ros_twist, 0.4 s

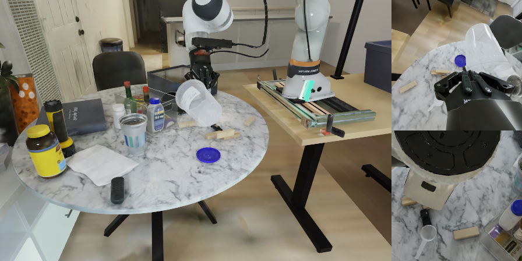R 458 162 190, -3 58 -82, 96 23 13, 8. Camera 633 942 501, -16 -86 -49, -98 18 0

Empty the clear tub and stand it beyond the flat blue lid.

twist: {linear: {x: 0.099, y: 0.039, z: -0.012}, angular: {x: -0.64, y: -0.29, z: 0.11}}
gripper: {position: 0.000}
